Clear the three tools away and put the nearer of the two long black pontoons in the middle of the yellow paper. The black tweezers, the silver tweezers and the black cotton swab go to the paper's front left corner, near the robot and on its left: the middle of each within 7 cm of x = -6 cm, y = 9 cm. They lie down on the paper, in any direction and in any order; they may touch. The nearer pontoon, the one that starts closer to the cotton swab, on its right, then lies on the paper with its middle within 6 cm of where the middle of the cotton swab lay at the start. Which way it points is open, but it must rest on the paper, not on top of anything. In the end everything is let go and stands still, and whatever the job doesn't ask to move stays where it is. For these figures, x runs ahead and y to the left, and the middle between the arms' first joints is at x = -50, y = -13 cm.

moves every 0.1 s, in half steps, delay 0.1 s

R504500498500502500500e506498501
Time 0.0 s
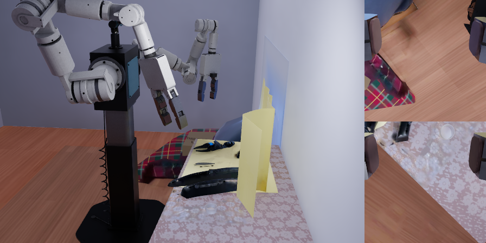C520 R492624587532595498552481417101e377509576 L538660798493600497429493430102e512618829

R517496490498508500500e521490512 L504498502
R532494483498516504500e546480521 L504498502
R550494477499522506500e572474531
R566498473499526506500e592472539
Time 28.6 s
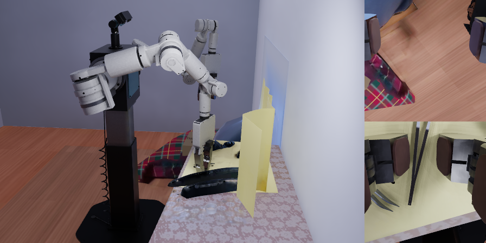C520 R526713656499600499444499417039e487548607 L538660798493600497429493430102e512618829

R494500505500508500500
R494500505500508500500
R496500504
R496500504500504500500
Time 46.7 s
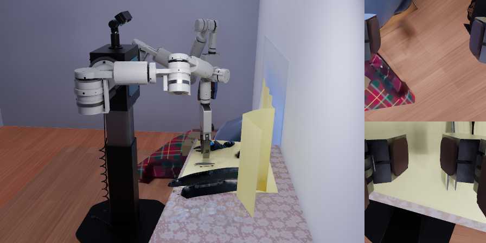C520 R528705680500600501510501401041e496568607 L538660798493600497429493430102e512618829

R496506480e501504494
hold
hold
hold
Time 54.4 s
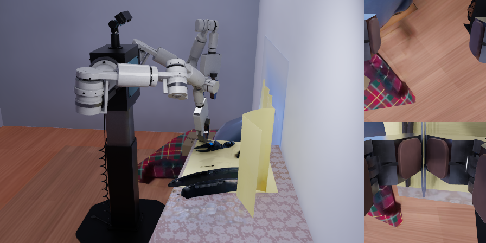C520 R533710746514591539469541414024e493578630 L538660798493600497429493430102e512618829

R500500500500500500509
hold
hold
hold
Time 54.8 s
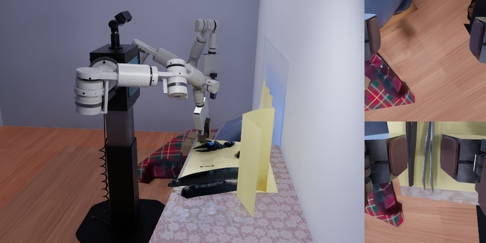C520 R533710747514591539469541415040e493577630 L538660798493600497429493430102e512618829

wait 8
R505450485e500466480
R504354461e494400446
R502328460e486384439
R504404479e489436467
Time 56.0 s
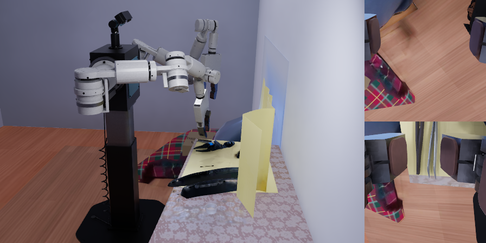C520 R533692742513591539469541414041e492568625 L538660798493600497429493430102e512618829

R501478494
hold
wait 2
R502506484498496500500e501502494
R506522443488488497500e504502483
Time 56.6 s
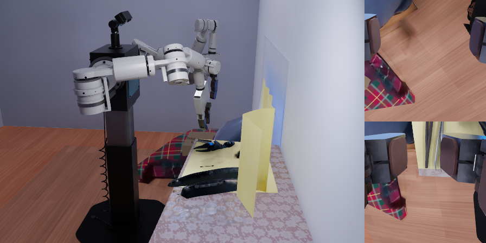C520 R533685740514591539470541414041e491561621 L538660798493600497429493430102e512618829

R511542388477480496500e507502471
R508554346470472497500e510502457
R507558314466468500500e511502449
R498552303466466504500e508502445
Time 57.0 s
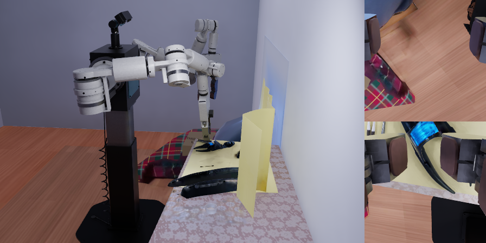C520 R534695709509597521490522403041e493561613 L538660798493600497429493430102e512618829

R490544304467468507500e506502445
R486534327471470509500e505504453
R484522365479476508500e504504463
R489512417488486505500e502500476
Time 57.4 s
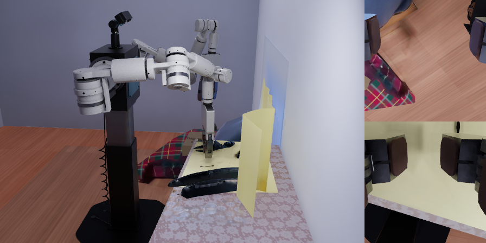C520 R531703673501600501512501401041e494562604 L538660798493600497429493430102e512618829

R497504470496496502500e501500492
R499500494
hold
hold
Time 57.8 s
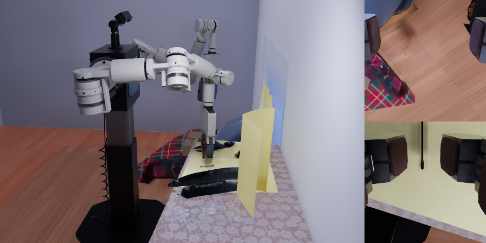C520 R531704668500600499514499401041e494563602 L538660798493600497429493430102e512618829

hold
R502518502e505512506
R502550504e509532511
R500558502e511536513
R498532500e505520508
R498508500
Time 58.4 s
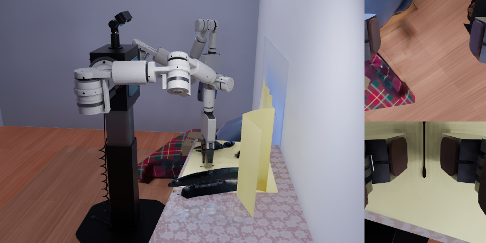C520 R531712669499600499514500401041e495566603 L538660798493600497429493430102e512618829

hold
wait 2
R504500500500502500482
R506502499500500500482
R504502500
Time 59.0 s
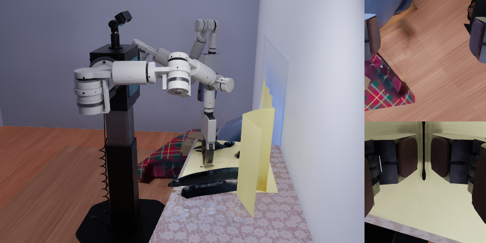C520 R531712669500600499514499401020e496567603 L538660798493600497429493430102e512618829

hold
R500504500
R500506500
R500504500500484500500
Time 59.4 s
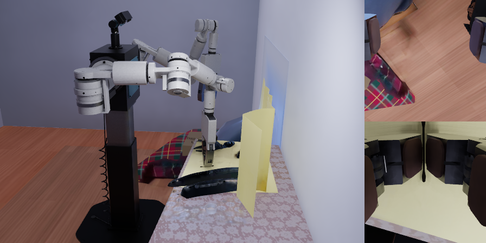C520 R531713669499600499514500401021e496568604 L538660798493600497429493430102e512618829

R500502500500466500500
R500500502500462500500
R500500502500462500500
R500500500500462500500
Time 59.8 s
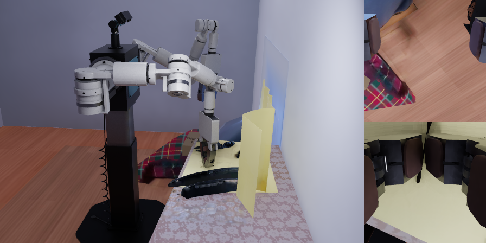C520 R532713669500600499540499409020e496569603 L538660798493600497429493430102e512618829

R500500500500462500500e499496506
R500500500500462500500e499494506
R502500498500462500500
R500500500500462500500
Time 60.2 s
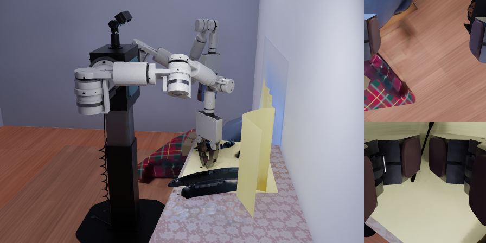C520 R532713669500600500562500422021e496569603 L538660798493600497429493430102e512618829

R500500500500462500500
R494500505500462500500
R491500507500462500500
R485500510500478500500e495488511
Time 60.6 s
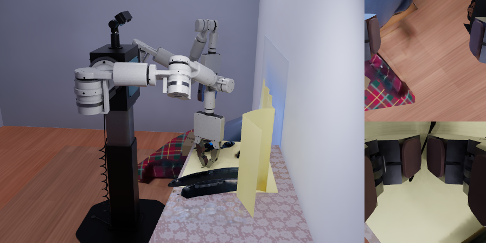C520 R531713669501600500584499446021e496569603 L538660798493600497429493430102e512618829

R479502512e493482515
R477502510
R475500513
R481500508
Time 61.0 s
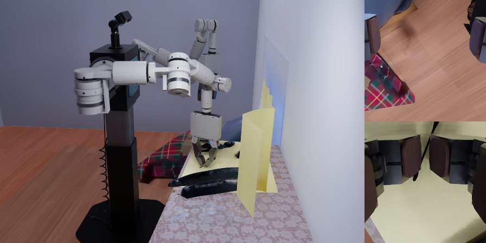C520 R528713671501600500585499448021e496567605 L538660798493600497429493430102e512618829

R483500508
R479500512
R483500510
R483500510
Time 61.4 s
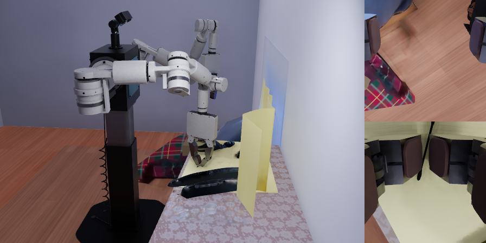C520 R523713673500600500586500448021e495566606 L538660798493600497429493430102e512618829

R479500512
R483500510
R483500510
R481500512
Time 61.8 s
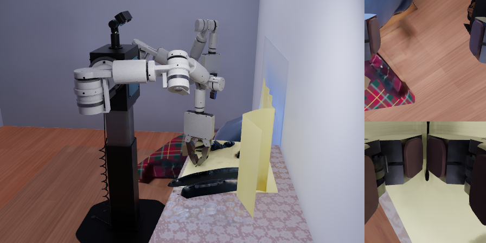C520 R519713676500600500585500448021e495565607 L538660798493600497429493430102e512618829

R483500510
R485500508
R483500510
R485500510
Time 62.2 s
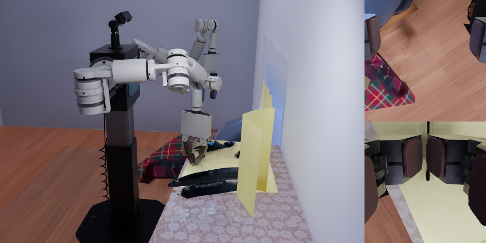C520 R515713678500600500585500448022e494564609 L538660798493600497429493430102e512618829

R489500507
R490500505
R488500505
R488500505
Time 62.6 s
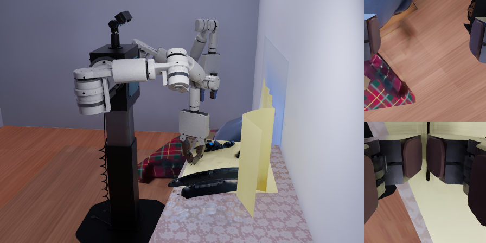C520 R513713679500600500585500448021e494564610 L538660798493600497429493430102e512618829

R490500505
R492500505
R492500505
R492500505
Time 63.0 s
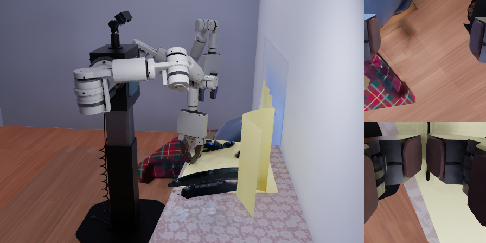C520 R511713680500600500585500448021e494563611 L538660798493600497429493430102e512618829

R494500505
R494500503
R496500502
R496500502
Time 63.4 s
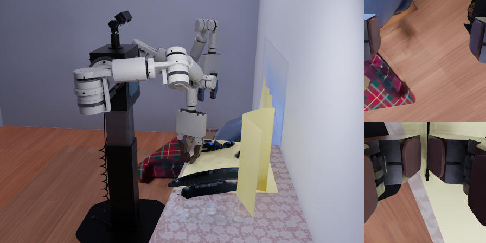C520 R509713681500600500586500448022e494563611 L538660798493600497429493430102e512618829

R496500502
R496500502
R496500502
R496500502
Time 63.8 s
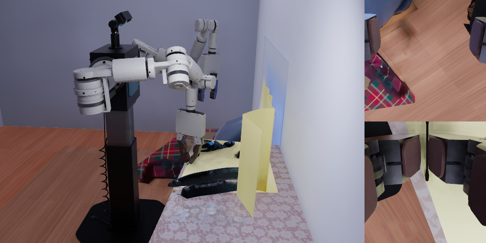C520 R509713681500600500586500448022e494563612 L538660798493600497429493430102e512618829

hold
R498500502
R496500502
R496500502
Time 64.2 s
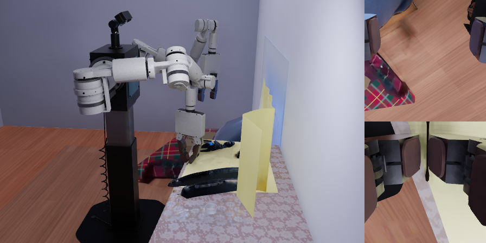C520 R508713682500600500585500448022e493563612 L538660798493600497429493430102e512618829

R496500502e504508498
R494500503e504508498
R494500505
hold
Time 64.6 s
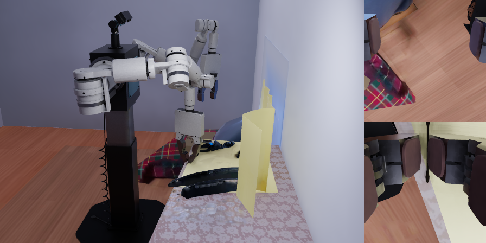C520 R508713683501600500586499448022e494563612 L538660798493600497429493430102e512618829

hold
hold
hold
hold
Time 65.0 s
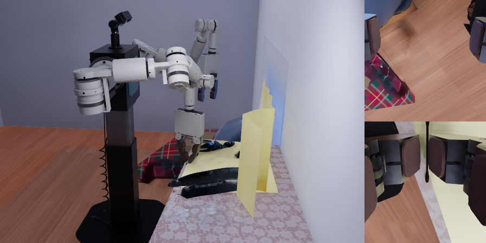C520 R508713683501600500586499448022e494563612 L538660798493600497429493430102e512618829

hold
hold
hold
hold
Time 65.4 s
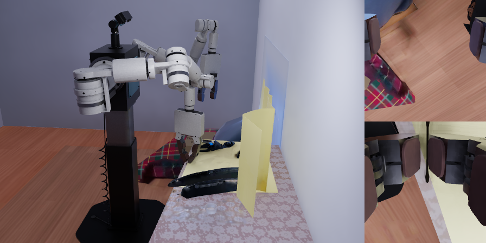C520 R508713683501600500586499448022e494563612 L538660798493600497429493430102e512618829

hold
hold
hold
hold
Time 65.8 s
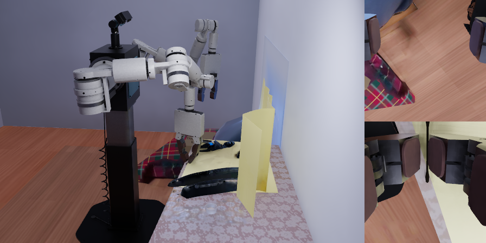C520 R508713683501600500586499448022e494563612 L538660798493600497429493430102e512618829

hold
hold
hold
hold
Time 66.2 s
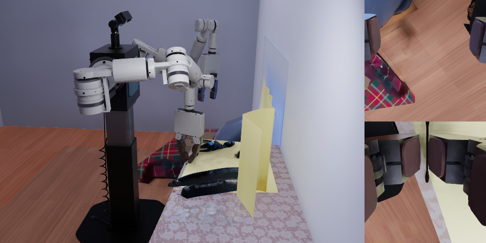C520 R508713683501600500586499448022e494563612 L538660798493600497429493430102e512618829

hold
hold
hold
hold
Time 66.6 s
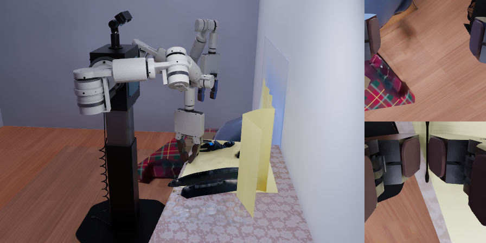C520 R508713683501600500586499448022e494563612 L538660798493600497429493430102e512618829

hold
hold
hold
hold
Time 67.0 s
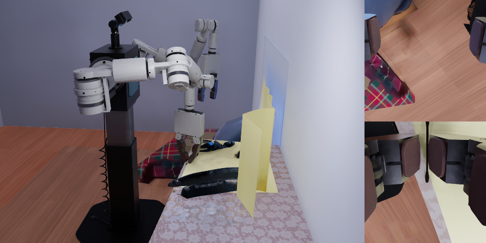C520 R508713683501600500586499448022e494563612 L538660798493600497429493430102e512618829

hold
hold
hold
hold
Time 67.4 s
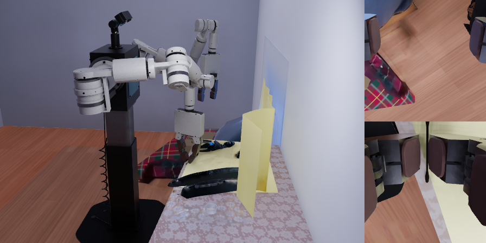C520 R508713683501600500586499448021e494563612 L538660798493600497429493430102e512618829

hold
hold
hold
hold
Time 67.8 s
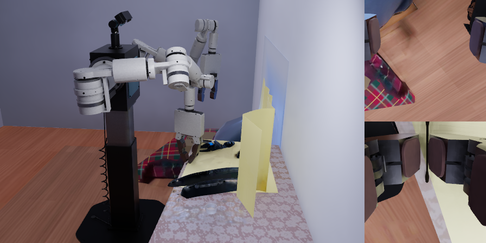C520 R508713683501600500586499448022e494563612 L538660798493600497429493430102e512618829

hold
hold
hold
hold
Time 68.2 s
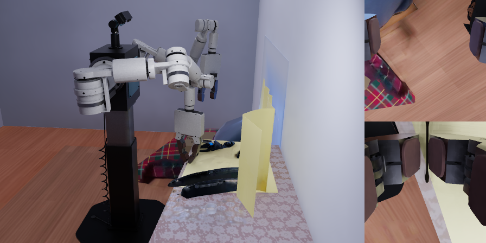C520 R508713683501600500586499448021e494563612 L538660798493600497429493430102e512618829

hold
hold
hold
hold
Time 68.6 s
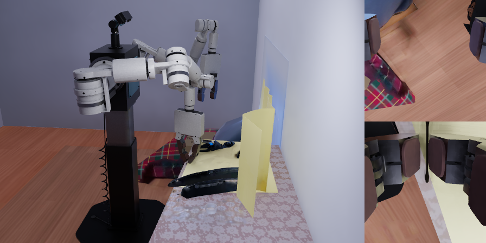C520 R508713683501600500586499448022e494563612 L538660798493600497429493430102e512618829

hold
hold
hold
hold
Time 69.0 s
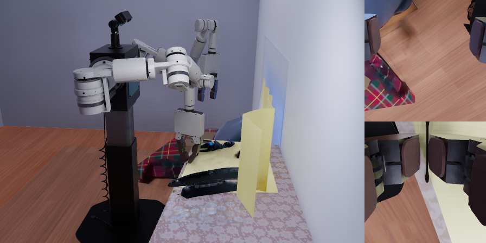C520 R508713683501600500586499448021e494563612 L538660798493600497429493430102e512618829

hold
hold
hold
hold
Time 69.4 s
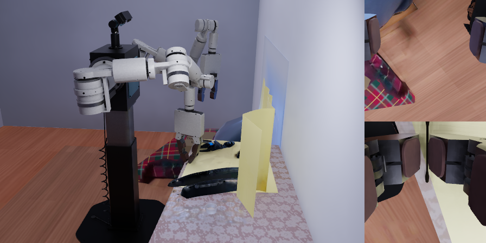C520 R508713683501600500586499448021e494563612 L538660798493600497429493430102e512618829

hold
hold
hold
hold
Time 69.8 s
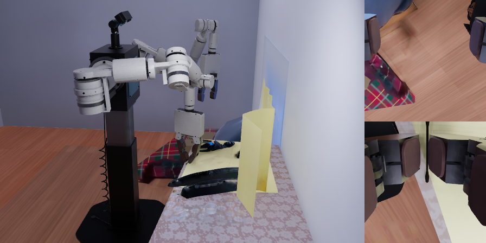C520 R508713683501600500586499448020e494563612 L538660798493600497429493430102e512618829

hold
hold
hold
hold
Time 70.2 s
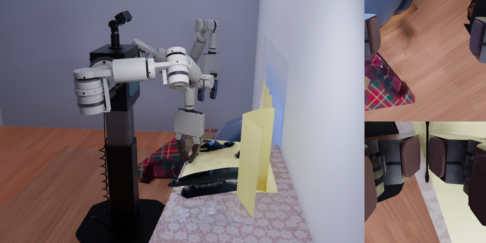C520 R508713683501600500586499448021e494563612 L538660798493600497429493430102e512618829

hold
hold
hold
R496500500
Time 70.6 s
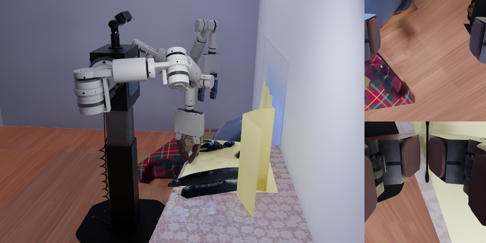C520 R508713683501600500586499448020e494563612 L538660798493600497429493430102e512618829

R490500501
R492500501500516500500
R498500500500532500500
R502500500500534500500
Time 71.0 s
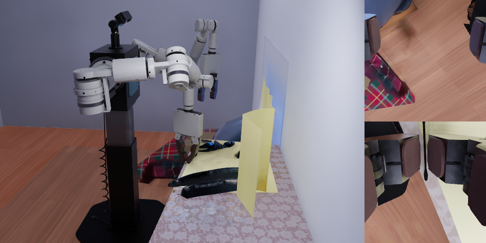C520 R506713683500600500579500438019e493562613 L538660798493600497429493430102e512618829

R500500500500534500500
R500500500500536500500
R502500498500536500500
R500500498500534500500
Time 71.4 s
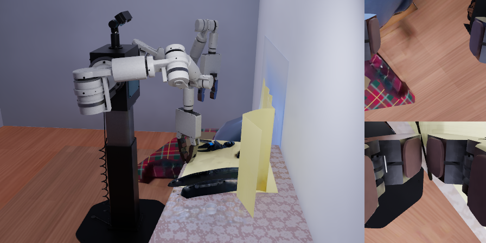C520 R506713683500600500562500421020e493561614 L538660798493600497429493430102e512618829

R500500498498534500500e500502500
R500500500498536500500e502504500
R498500504500534500500
R500500500500534500500
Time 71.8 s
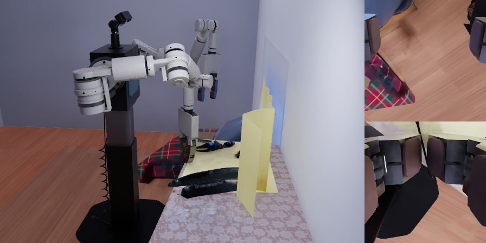C520 R506713683500600499539499408019e492560614 L538660798493600497429493430102e512618829

R500500498500536500500
R502500498500534500500
R502500500500534500500
R500500500500536500500
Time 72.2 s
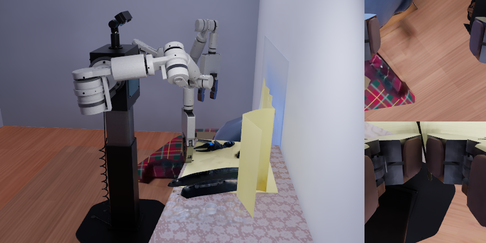C520 R506713683499600499509499400020e491559615 L538660798493600497429493430102e512618829

R500500498500534500500
R500500498500534500500
R500500500500536500500e500502498
R502500500500534500500e502502498
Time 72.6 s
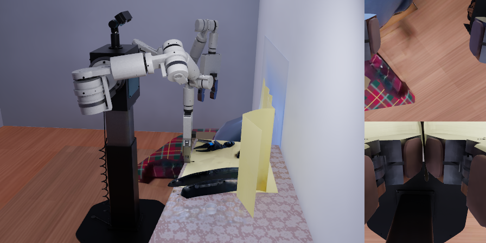C520 R506713683499600499485499401019e491557616 L538660798493600497429493430102e512618829

R498500502500534500500
R500500498500536500500
R502500500500534500500
R500500500500518500500
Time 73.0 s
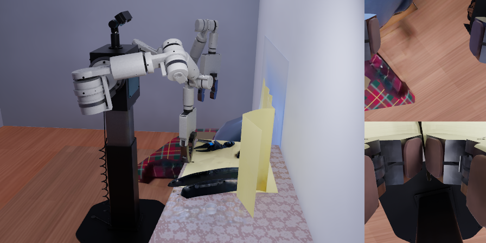C520 R506713683498600499457499410021e490556617 L538660798493600497429493430102e512618829

R500498498
R500490498500488500500e507508487
R500482500500476500500e506508483
R494488505500476500500
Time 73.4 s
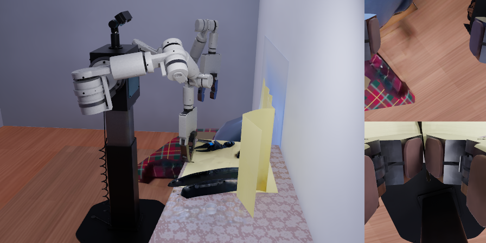C520 R507712683499600499461499408020e490556616 L538660798493600497429493430102e512618829

R488494505500480500500
R486496503500482500500
R488498503500490500500
R490498503
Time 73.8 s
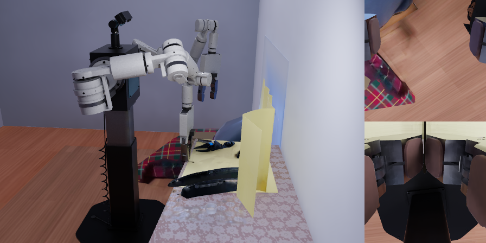C520 R504711684499600499474499403020e491556615 L538660798493600497429493430102e512618829

R490498501e503506494
R492498501e505508491
R492498503
R492498503
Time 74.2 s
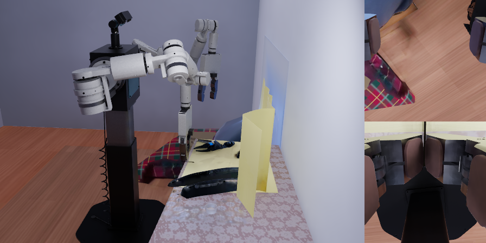C520 R502710684499600499475499403020e491557615 L538660798493600497429493430102e512618829

R494500501500498500500
R494500501
R494498501
R496498502
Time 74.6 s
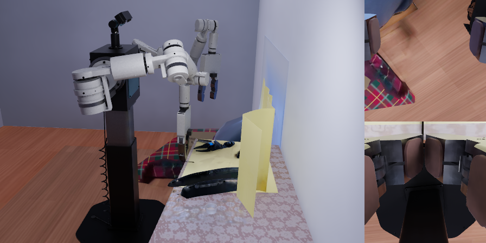C520 R501710684499600499476498403020e491557614 L538660798493600497429493430102e512618829

R496500500e505508493
R494500501e505510493
R492500503
R496498502
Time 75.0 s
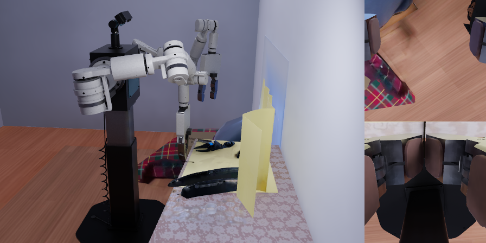C520 R500710685499600499476499403021e491557614 L538660798493600497429493430102e512618829

R496498500
R494498501500498500500
R494500501
R496500502
